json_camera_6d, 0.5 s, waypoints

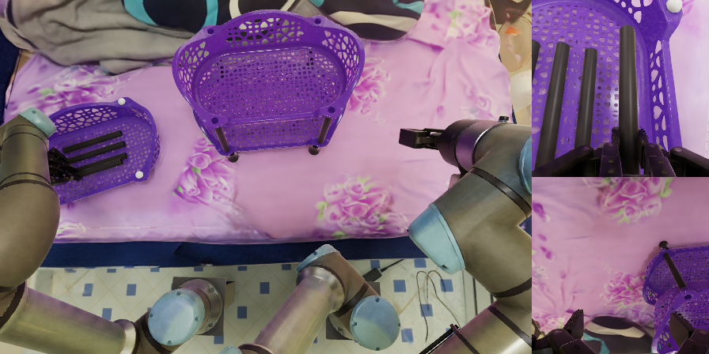R 317 -83 614, 6 -24 97, -100 -4 5, 88. L -602 -7 1012, 47 30 83, 30 83 -47, 20. Camera 1034, -3 -27 -96
{"right": {"position": [0.317, -0.083, 0.614], "rotation": [-0.024, 0.969, 0.246, -0.998, -0.039, 0.052], "gripper": 0.088}, "left": {"position": [-0.602, -0.007, 1.012], "rotation": [0.828, -0.474, -0.300, 0.302, 0.827, -0.473], "gripper": 0.020}}

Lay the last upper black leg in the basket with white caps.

{"right": {"position": [0.317, -0.083, 0.614], "rotation": [-0.024, 0.969, 0.246, -0.998, -0.038, 0.052], "gripper": 0.088}, "left": {"position": [-0.602, 0.003, 1.046], "rotation": [0.827, -0.475, -0.301, 0.302, 0.827, -0.475], "gripper": 0.000}}
